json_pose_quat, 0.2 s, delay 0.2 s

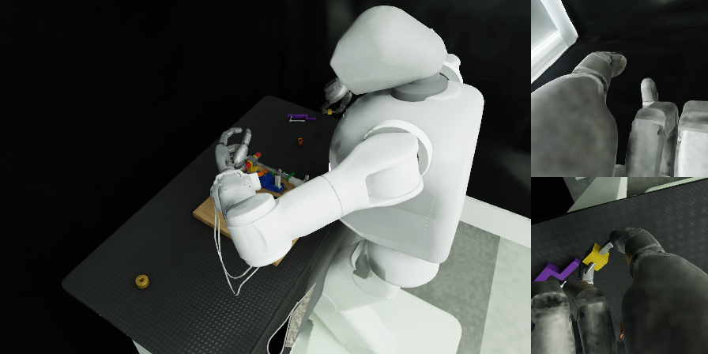R 390 -545 50, 12 -21 -97, -88 -48 -1, 31, tips -43 -77 197, -40 -116 196, -21 -77 97, -3 -80 91, 17 -87 79. L 444 65 334, -10 -95 29, 87 -22 -44, 28, tips -44 82 195, -42 116 194, -20 80 101, 0 82 92, 19 85 84. Camera -75 837 1086, 35 -61 -71, -86 -51 1
{"right": {"position": [0.390, -0.545, 0.050], "rotation": [0.058, 0.854, -0.505, 0.107], "gripper": 0.031, "thumb": [-0.043, -0.077, 0.197], "index": [-0.040, -0.116, 0.196], "middle": [-0.021, -0.077, 0.097], "ring": [-0.003, -0.080, 0.091], "little": [0.017, -0.087, 0.079]}, "left": {"position": [0.444, 0.065, 0.334], "rotation": [0.384, 0.336, 0.493, -0.705], "gripper": 0.028, "thumb": [-0.044, 0.082, 0.195], "index": [-0.042, 0.116, 0.194], "middle": [-0.020, 0.080, 0.101], "ring": [0.000, 0.082, 0.092], "little": [0.019, 0.085, 0.084]}}

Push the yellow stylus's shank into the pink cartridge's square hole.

{"right": {"rotation": [0.058, 0.855, -0.505, 0.107], "gripper": 0.000}, "left": {"position": [0.476, 0.110, 0.315], "rotation": [0.423, 0.169, 0.466, -0.758], "gripper": 0.031}}
